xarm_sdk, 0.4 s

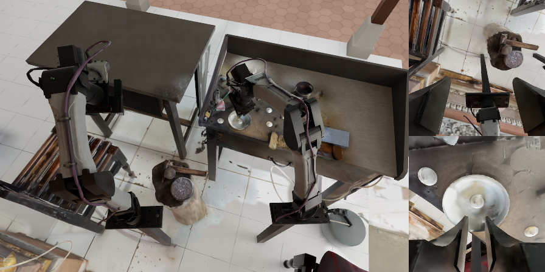R 416 -123 61, 30 14 -94, 42 -91 0, 23. L 273 347 302, 48 -2 -88, -1 -100 1, 87. Camera -190 30 929, 50 1 -87, -2 -100 -2
right.set_servo_cartesian([415.9, -122.8, 61.2, -180.0, -19.2, 24.7])
right.set_gripper_position(224)
left.set_servo_cartesian([273.1, 347.0, 302.5, 179.2, -28.4, -0.5])
left.set_gripper_position(850)

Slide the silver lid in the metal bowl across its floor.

right.set_servo_cartesian([417.6, -123.2, 47.4, -180.0, -19.1, 24.7])
right.set_gripper_position(142)
